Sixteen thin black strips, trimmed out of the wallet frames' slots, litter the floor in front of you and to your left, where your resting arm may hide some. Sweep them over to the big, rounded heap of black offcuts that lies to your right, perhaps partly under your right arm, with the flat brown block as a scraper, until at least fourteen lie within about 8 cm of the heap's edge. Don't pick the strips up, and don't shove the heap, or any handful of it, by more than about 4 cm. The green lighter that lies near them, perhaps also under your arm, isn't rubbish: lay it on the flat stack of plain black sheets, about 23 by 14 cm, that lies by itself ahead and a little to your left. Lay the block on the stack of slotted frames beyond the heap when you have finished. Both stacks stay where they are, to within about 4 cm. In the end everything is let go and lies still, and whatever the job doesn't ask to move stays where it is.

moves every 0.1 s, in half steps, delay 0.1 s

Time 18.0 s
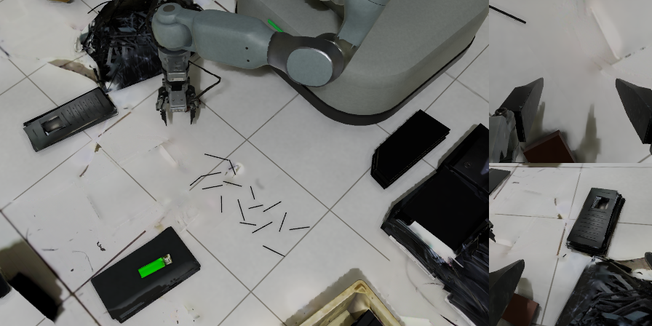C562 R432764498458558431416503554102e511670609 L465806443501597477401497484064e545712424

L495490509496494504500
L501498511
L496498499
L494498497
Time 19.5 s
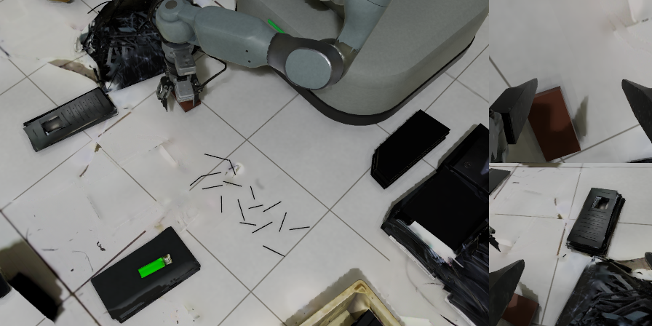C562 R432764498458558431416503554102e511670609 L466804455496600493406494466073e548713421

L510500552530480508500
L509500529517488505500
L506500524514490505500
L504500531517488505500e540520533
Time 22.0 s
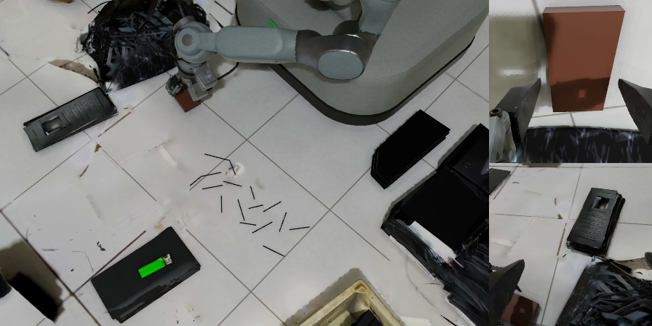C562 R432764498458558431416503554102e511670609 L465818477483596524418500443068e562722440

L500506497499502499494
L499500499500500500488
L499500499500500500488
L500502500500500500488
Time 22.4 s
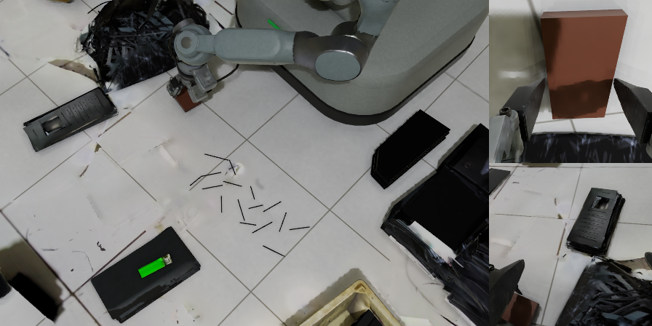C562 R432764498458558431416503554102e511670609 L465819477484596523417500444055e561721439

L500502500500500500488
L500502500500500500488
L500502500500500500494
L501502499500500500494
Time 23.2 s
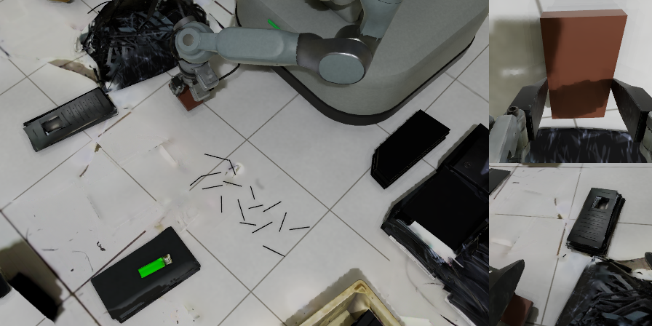C562 R432764498458558431416503554102e511670609 L466815475485596524417501444054e563721436

hold
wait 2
L517498478500510500500
L536498457500518500500
L544500440497520500500
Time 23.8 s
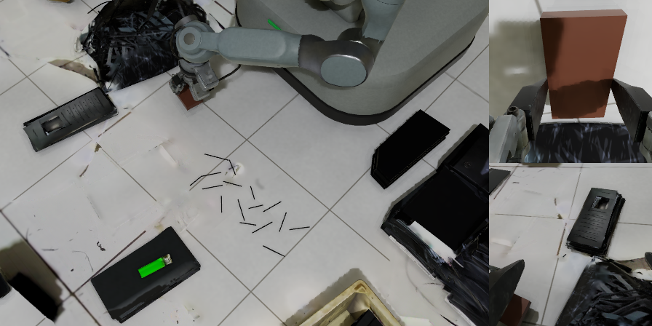C562 R432764498458558431416503554102e511670609 L470814471486596525414500449054e565720431

L541496445500520500500
L538496448500520500500
L540498444499520501500
L543496447500520500500e532488461
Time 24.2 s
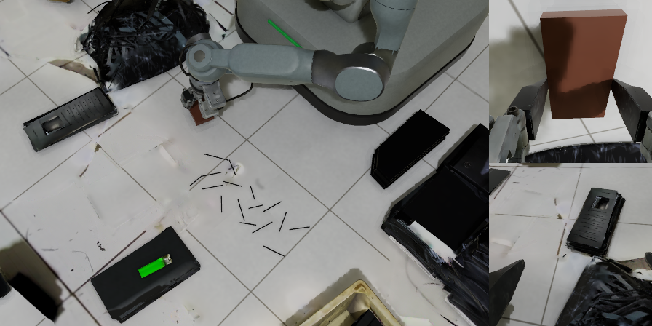C562 R432764498458558431416503554102e511670609 L477814461489596526408500461054e570719422

L544496445500520500500
L538496446499518501500
L540498444500518500500
L540498447500520500500
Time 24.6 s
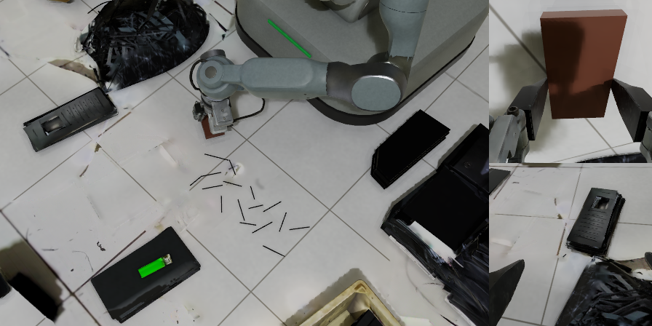C562 R432764498458558431416503554102e511670609 L487814450493596527403500475054e577716414

L542498444500520500500
L543498447500520500500
L542498444499520501500
L543498447500520500500
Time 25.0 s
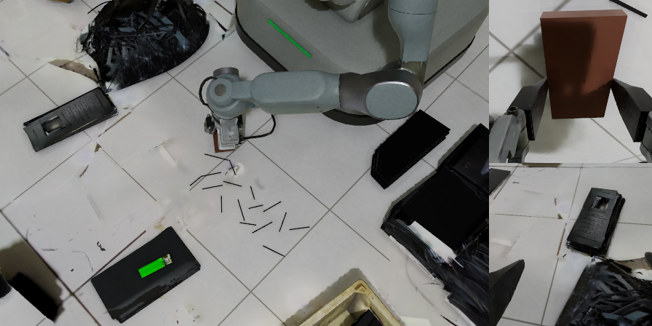C562 R432764498458558431416503554102e511670609 L496814438498596528400500492054e583711405

L543498447500520500500
L541498445500520500500
L544500442499520499500
L542500444499520499500
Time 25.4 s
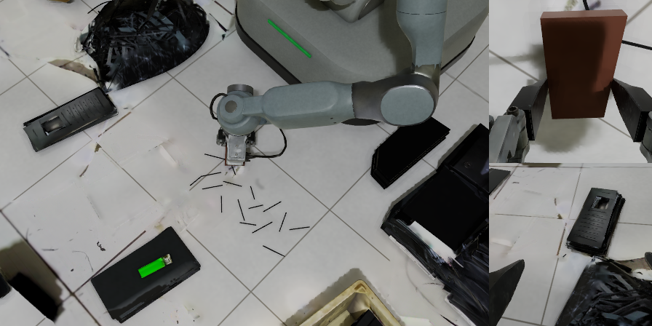C562 R432764498458558431416503554102e511670609 L505814427502596528400500507054e587706399

L545500444500520500500
L545500444500520500500
L544500442499518499500
L542500444499518499500
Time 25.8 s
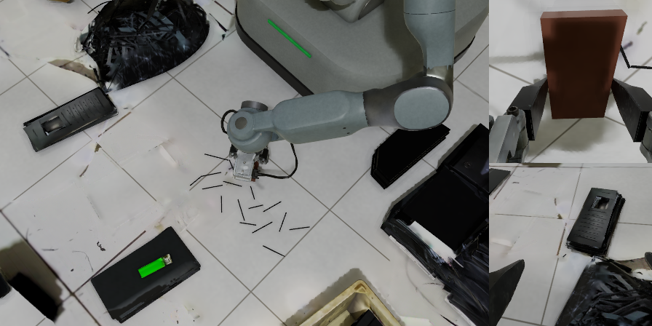C562 R432764498458558431416503554102e511670609 L514814416507596528403500522054e591702394

L544502442499520501500
L545502441499520501500
L547500442499518499500
L544500442499518499500
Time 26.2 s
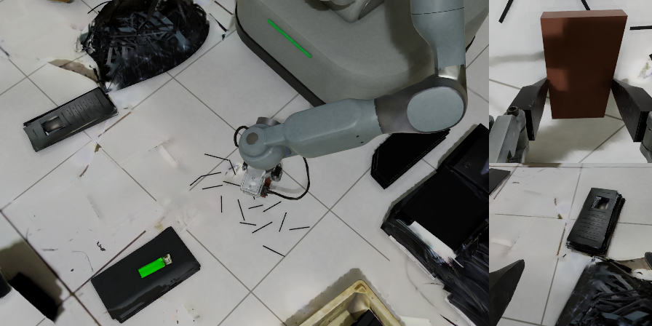C562 R432764498458558431416503554102e511670609 L523814405510596526407500537054e595697389

L544500442500520500500
L545500444500520500500
L547500442499518499500
L545500444499518499500e498454463
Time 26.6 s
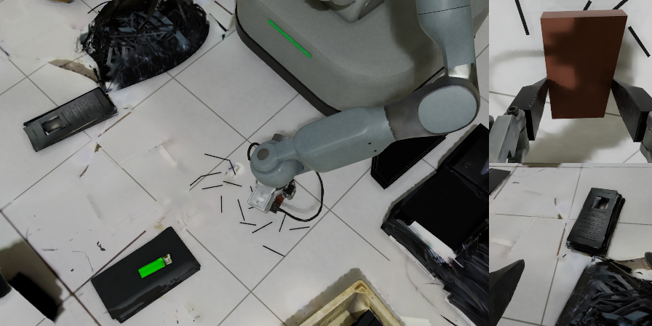C562 R432764498458558431416503554102e511670609 L532814394514596525414500550054e596690384

L544500442499520499500e475424438
L549500437497522497500
L552500436497522497500
L556500438497518497500e452418452
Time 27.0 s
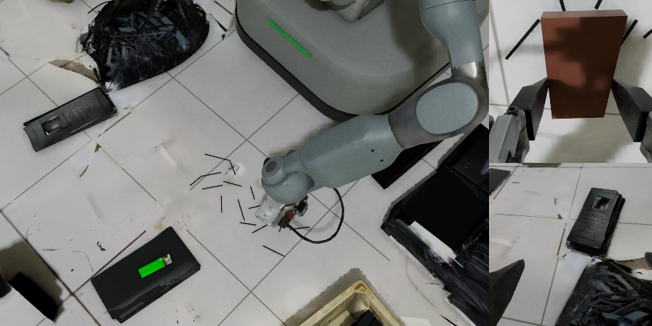C562 R432764498458558431416503554102e511670609 L540814384516596523422499562054e592678375

L555498436497516497500e454428461
L556498432497510497500
L551498441
L535500464e484474488
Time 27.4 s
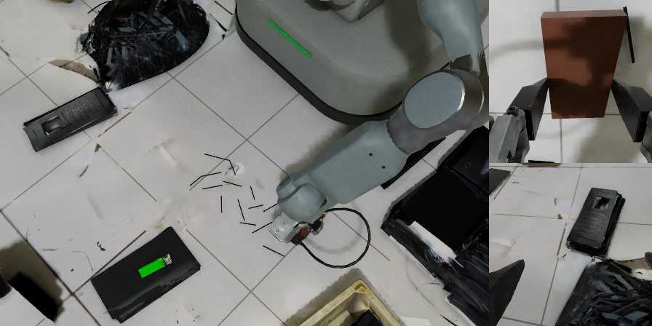C562 R432764498458558431416503554102e511670609 L549814373518596521426499568054e586667369

L528500469e483480492
L524502470
L528502469
L524502476
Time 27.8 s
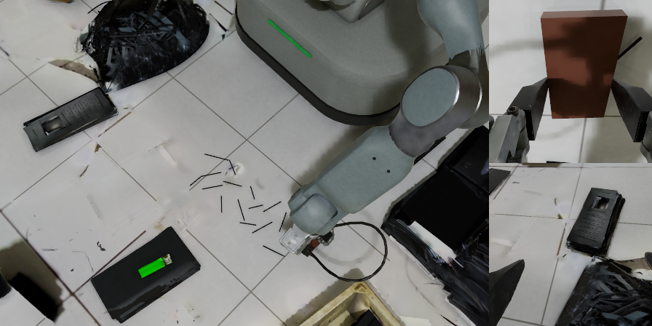C562 R432764498458558431416503554102e511670609 L554814367519596520427500568054e583664367

L516510485e476494497
L510514492e464496498
L507514493
L507514493
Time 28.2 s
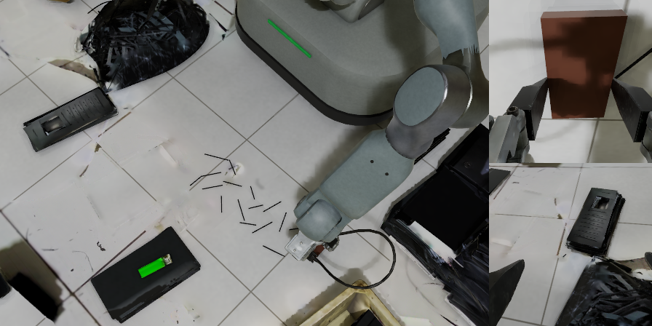C562 R432764498458558431416503554102e511670609 L556817365519596521426500568054e580663367

L506514497
L506514500e467500500
L503514500e462498501
L504506493500502497514
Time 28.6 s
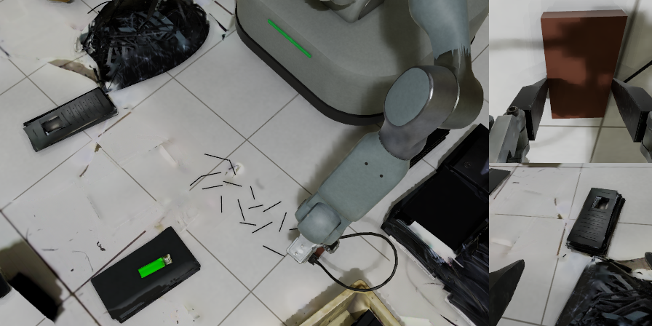C562 R432764498458558431416503554102e511670609 L557819365519596521426499567054e577664367

L503504494
L503502500500500500496
L503502503500500500491
L503502503500500500493
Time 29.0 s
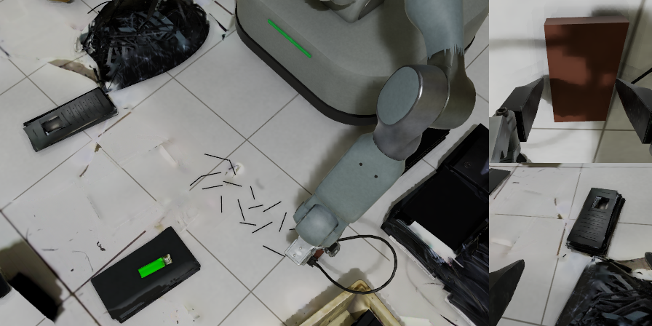C562 R432764498458558431416503554102e511670609 L557819364519596521426500568060e575664368

L504500504
L503500503
hold
hold
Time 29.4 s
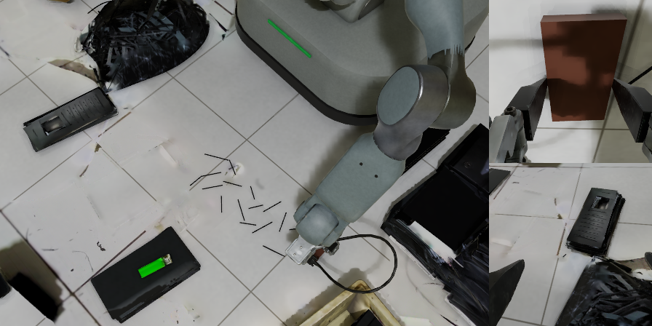C562 R432764498458558431416503554102e511670609 L557819364519596521426500568056e575664367

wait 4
L493502507
L487502515497500503500
L473502527496500504500
L466498534496498504500e481488497
L454496536496498507500e479486497
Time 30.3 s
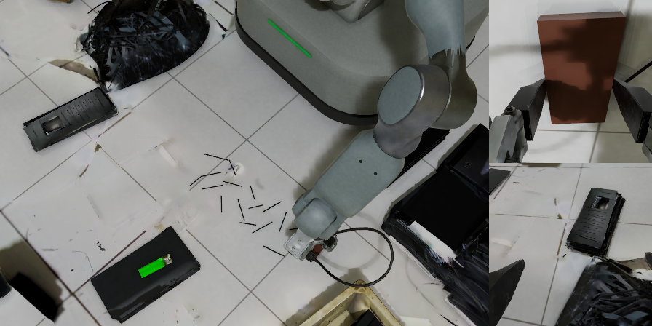C562 R432764498458558431416503554102e511670609 L554820368517597518425501566056e575663367

L452496538493502507500
L451498542493500507500
L446498548496498507500
L444498544495498509500
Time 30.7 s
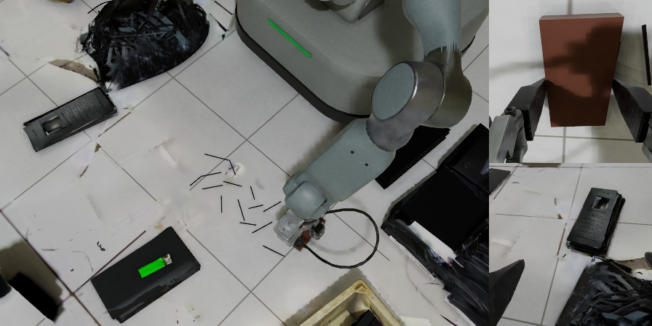C562 R432764498458558431416503554102e511670609 L546820374513598513425502566056e572662367

L446498543495498509500
L449498545495498509500
L449500548493498507500
L452500551495500506500
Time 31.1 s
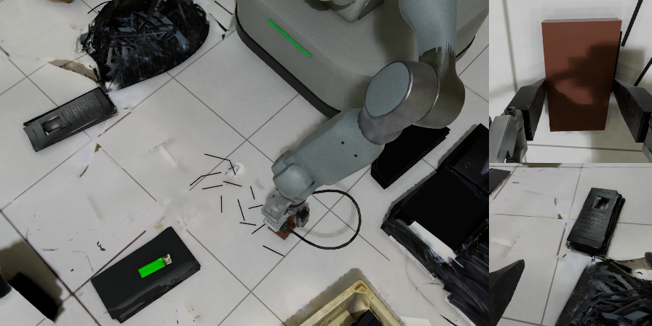C562 R432764498458558431416503554102e511670609 L535820381507600506423502564056e570663368

L449498551495502509500e495520506
L450498547495502509500e496522507
L452500548496502507500
L450500547493504507500
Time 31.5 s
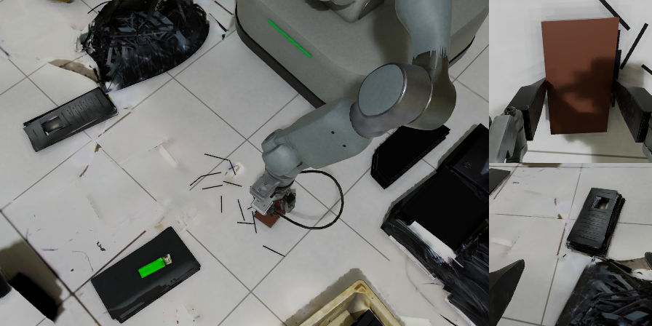C562 R432764498458558431416503554102e511670609 L526820389502600501424501564056e567667369

L450500547493506507500
L453500549495508506500
L453500546495510509500e482524514
L453498546495510509500e487526515
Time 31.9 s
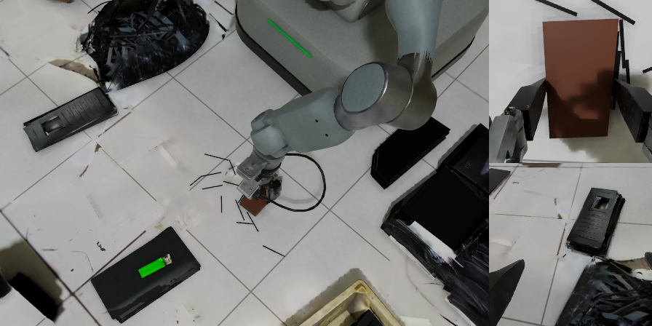C562 R432764498458558431416503554102e511670609 L518820396497600495426501568056e562670371

L457500550495510506500
L452500554495508509500
L455500551495506509500
L460500547493504507500
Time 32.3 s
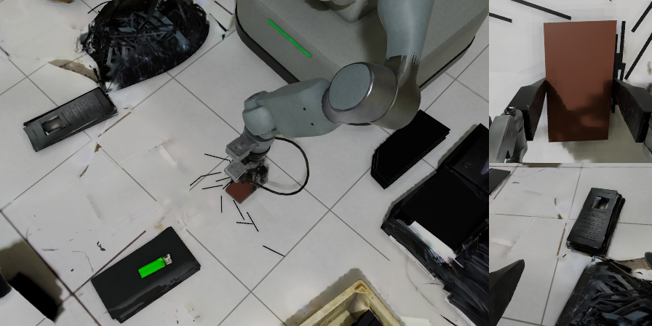C562 R432764498458558431416503554102e511670609 L509820404491599490430501572056e558674375

L456498549495502509500
L456500552497500506500e487534523
L457500550497498506500e487536526
L456500549499492504500
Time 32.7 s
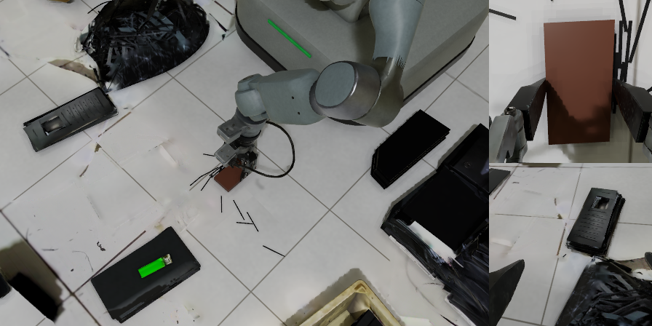C562 R432764498458558431416503554102e511670609 L500820414486598486430501572056e552680380

L456500546500492500500
L453500544501490501500
L453500541501490501500
L454502539500492500500
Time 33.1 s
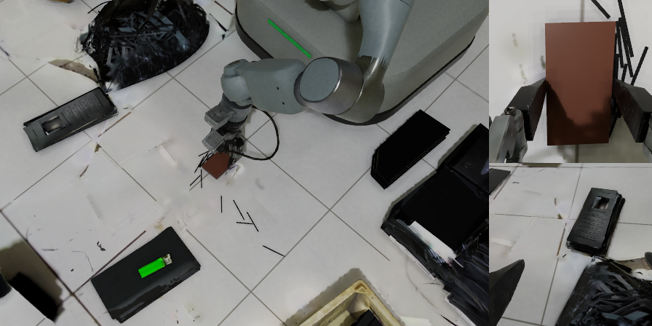C562 R432764498458558431416503554102e511670609 L493820422487598485426501567056e548685385

L448500540500492500500e486534536
L451500539501492501500e491536537
L454502542501492501500
L455500538
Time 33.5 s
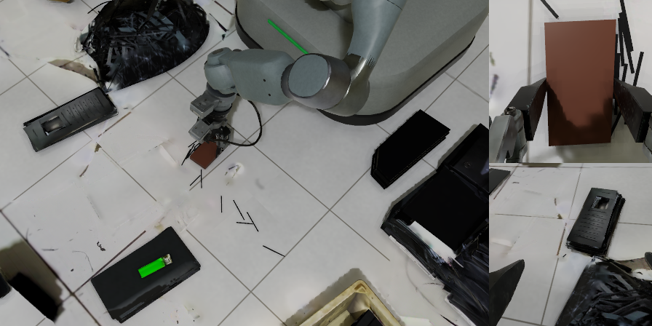C562 R432764498458558431416503554102e511670609 L484821430488598484423501563056e544691392

L459500530
L468500520500498500500e497522524
L482500511e509522517
L487500515
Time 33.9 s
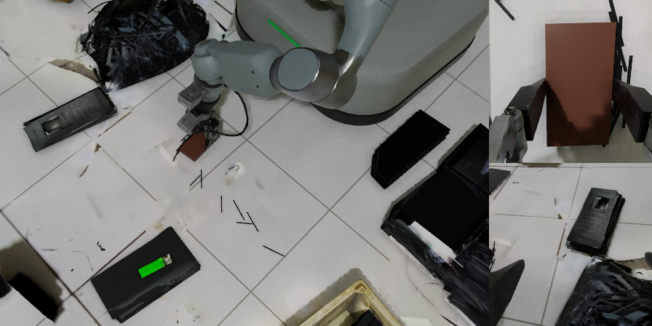C562 R432764498458558431416503554102e511670609 L477821435488598483422501562056e540694397

L484500515
L481498515
L484500512
L485500511e505516515
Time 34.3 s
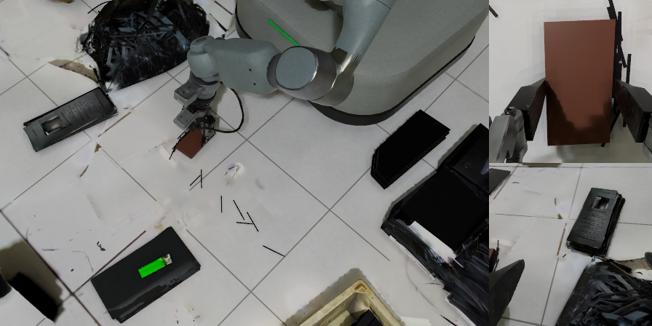C562 R432764498458558431416503554102e511670609 L474821437488598483422501562056e540696400

L485500514e508518515
L488500516
L489498509
L493498505
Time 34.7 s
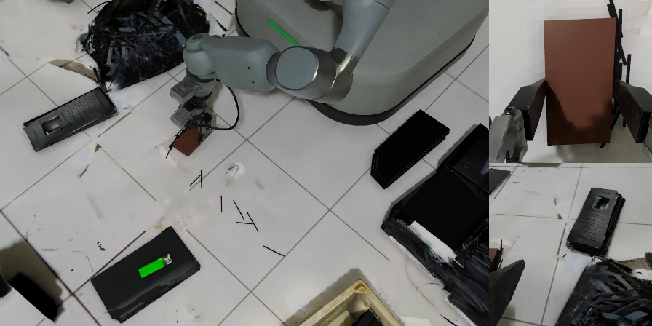C562 R432764498458558431416503554102e511670609 L472821439488598484422501562056e540698402

L497500503
L497500503
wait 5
L500494500501500501506
L501490501501502501506
L500492500500502500488
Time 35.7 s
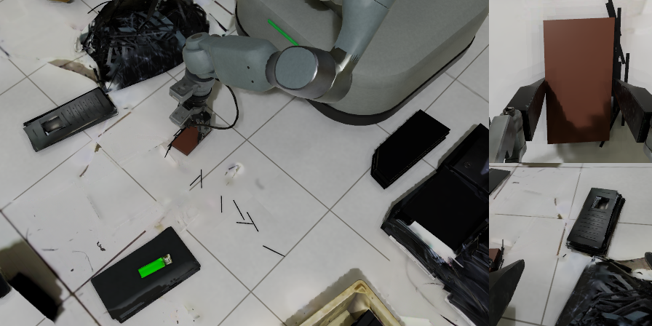C562 R432764498458558431416503554102e511670609 L472820440487598485422500562060e540698402

L500496497500500500488
L500498497500500500488
L500498497500500500488
L500498497500500500494
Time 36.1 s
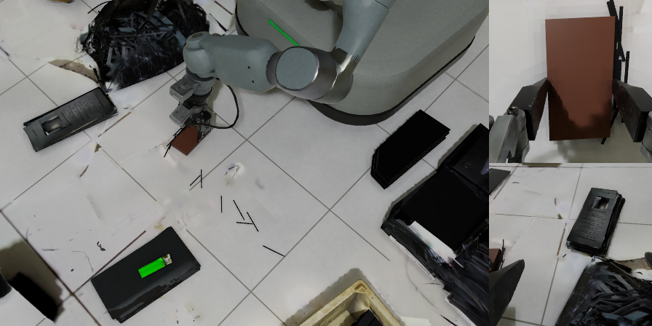C562 R432764498458558431416503554102e511670609 L472820440488598484422500563054e540697401

L500498497500500500494
L512478481499500501494
L522460466499500501504
L530468452e550490456
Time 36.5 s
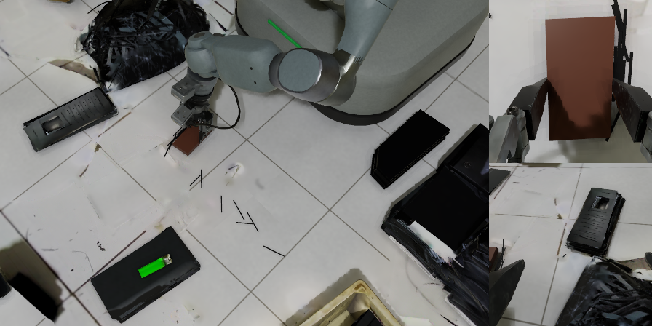C562 R432764498458558431416503554102e511670609 L475816436487598484422500562054e543696398

L534484450500504500500e556496462
L544498448
L541500448
L537498444
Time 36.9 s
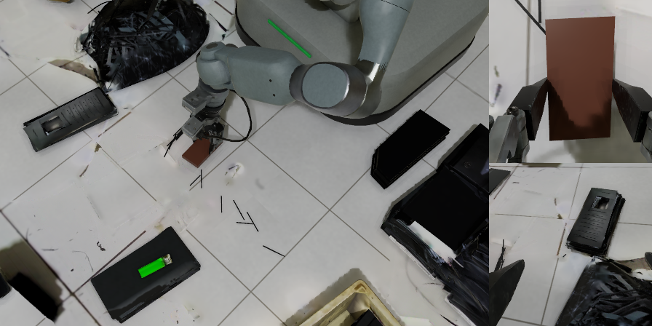C562 R432764498458558431416503554102e511670609 L482814425487598484423500563054e553693389

L539498441500504500500
L539500441e555488472
L539500441e557490476
L540500447
